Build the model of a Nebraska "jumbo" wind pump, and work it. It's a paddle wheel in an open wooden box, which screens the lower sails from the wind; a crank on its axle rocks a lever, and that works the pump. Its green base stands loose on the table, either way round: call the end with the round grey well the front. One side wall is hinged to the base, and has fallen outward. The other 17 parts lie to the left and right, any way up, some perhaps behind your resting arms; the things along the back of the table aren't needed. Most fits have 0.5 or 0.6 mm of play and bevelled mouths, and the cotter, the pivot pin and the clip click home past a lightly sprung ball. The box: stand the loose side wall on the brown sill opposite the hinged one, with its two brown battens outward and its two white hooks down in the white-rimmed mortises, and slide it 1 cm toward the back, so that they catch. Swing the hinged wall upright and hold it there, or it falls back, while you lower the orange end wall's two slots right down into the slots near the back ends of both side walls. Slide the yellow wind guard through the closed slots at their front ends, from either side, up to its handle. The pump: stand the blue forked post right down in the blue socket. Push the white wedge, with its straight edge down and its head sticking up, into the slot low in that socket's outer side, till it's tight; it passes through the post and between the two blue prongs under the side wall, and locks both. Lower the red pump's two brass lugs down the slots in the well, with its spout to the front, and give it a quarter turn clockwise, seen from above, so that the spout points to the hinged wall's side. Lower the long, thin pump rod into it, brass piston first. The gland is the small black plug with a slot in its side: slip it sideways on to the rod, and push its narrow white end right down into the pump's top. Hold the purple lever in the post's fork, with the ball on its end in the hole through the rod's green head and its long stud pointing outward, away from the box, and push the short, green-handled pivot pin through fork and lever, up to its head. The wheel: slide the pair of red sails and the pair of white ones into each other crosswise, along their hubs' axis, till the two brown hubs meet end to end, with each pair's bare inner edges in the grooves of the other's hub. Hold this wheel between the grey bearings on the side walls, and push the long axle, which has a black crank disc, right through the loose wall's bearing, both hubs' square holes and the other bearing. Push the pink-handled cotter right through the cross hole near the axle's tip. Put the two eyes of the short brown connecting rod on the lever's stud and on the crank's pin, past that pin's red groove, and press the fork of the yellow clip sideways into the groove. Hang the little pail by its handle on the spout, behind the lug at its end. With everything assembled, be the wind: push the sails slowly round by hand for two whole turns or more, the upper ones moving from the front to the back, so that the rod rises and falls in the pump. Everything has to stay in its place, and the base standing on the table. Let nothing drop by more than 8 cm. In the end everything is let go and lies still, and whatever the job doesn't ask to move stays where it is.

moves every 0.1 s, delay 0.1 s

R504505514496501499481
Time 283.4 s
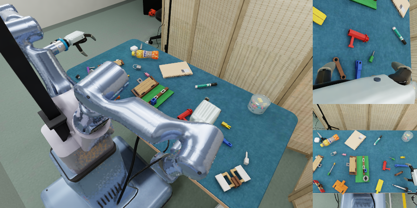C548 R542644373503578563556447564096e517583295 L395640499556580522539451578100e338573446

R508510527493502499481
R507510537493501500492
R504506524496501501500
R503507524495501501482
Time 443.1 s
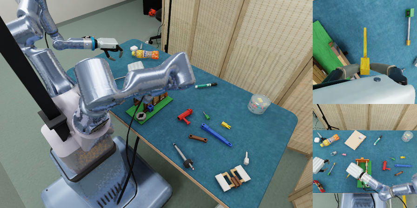C548 R465656443486596524470473591015e515584360 L437648480533594489585475546024e365560461

hold
hold
R504476499500501501490
R507452499500502503490
R518440500501505507490
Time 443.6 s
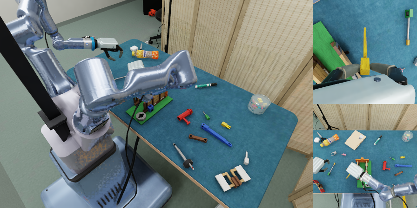C548 R466645443483596524473472592015e518576356 L437648480533594489585475546024e365560461

R526445498501507510490
R534456493500509513490
R536464490500511515490
R536476487500511515490
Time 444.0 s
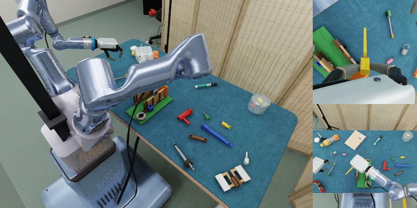C548 R479628440467590528492468594015e523565345 L437648480533594489585475546025e365560461

R534483486500511516490
R521493490500506509490
R519497488500506508490
R521498483500508514490
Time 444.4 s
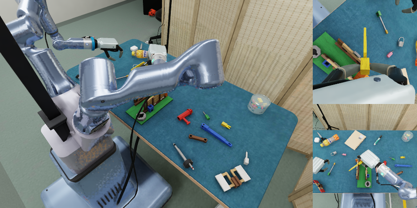C548 R486624436457584531505467594015e526564334 L437648480533594489585475546025e365560461

R529502478500512516490
R526506476500511515490
R522511474500511516490
R521514472500511516490
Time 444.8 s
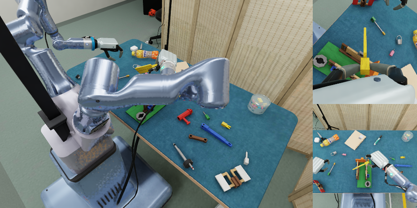C548 R498627426442571540530472591015e526568320 L437648480533594489585475546025e365560461

R513510482500507509490
R511513482500506508490
R510516478500507512490
R512518478499507510490
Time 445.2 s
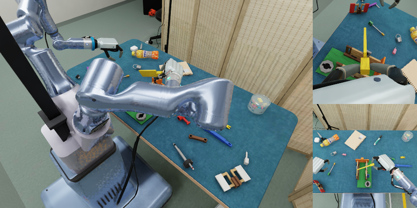C548 R502632418437562546541477588015e525573312 L437648480533594489585475546025e365560461

R508519479500506509490
R507523476500507510490
R509527474499508510490
R507526476500507510490
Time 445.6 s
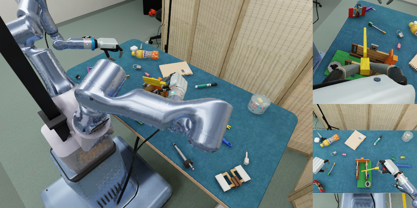C548 R506641408433552553553485583015e521580303 L437648480533594489585475546025e365560461

R505527477500506509490
R504530476500506508490
R503520484500504506490
R502522485500503505490
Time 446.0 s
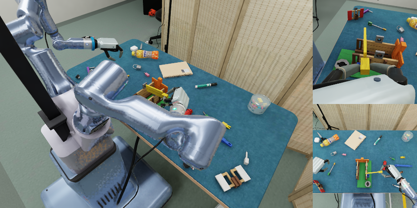C548 R507651401431545557560491579015e518586298 L437648480533594489585475546025e365560461

R502525485501504506490
R501534480499505506490
R500522488500503504490
R500523490500502503490
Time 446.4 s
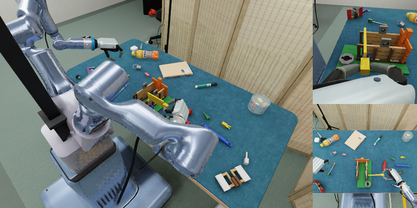C548 R508661395431540560565496576015e515593298 L437648480533594489585475546025e365560461

R500527491501502503490
R499532489500502504490
R499519493
R499515496
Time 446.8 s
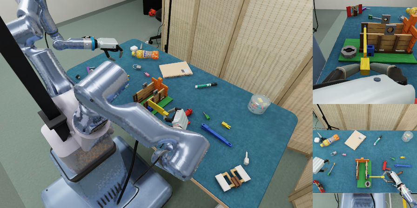C548 R508672391431537562567498574015e512600299 L437648480533594489585475546025e365560461

R500515498501501501490
R499517498
R498513500
R499507500
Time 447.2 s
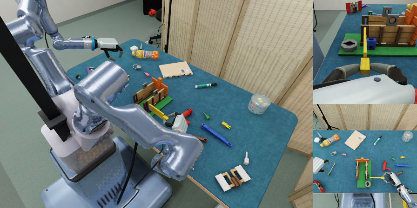C548 R508678390431536563568499574015e510604301 L437648480533594489585475546025e365560461

R497503503
R496502505
R494503506
R496503505
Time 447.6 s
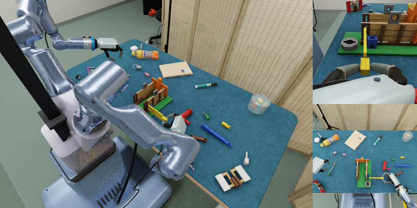C548 R506680391431536563567499574015e509606302 L437648480533594489585475546025e365560461

R496503505
R497502505
R498501503
hold
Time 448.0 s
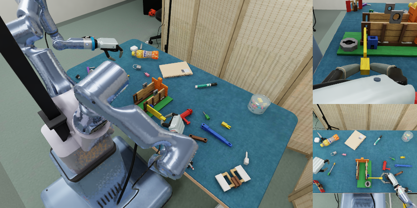C548 R505680392431536563567499574015e508608303 L437648480533594489585475546025e365560461

hold
hold
L513501494500500500496
L527502487
L534501482499500499500
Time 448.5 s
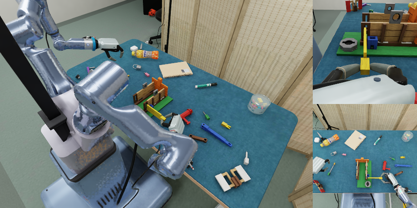C548 R505680392431536563567499574015e508608303 L441649479533594490585475546025e367562462

L534501482499499499494
L534501482498499499494
L534501480
L533501481499499499495
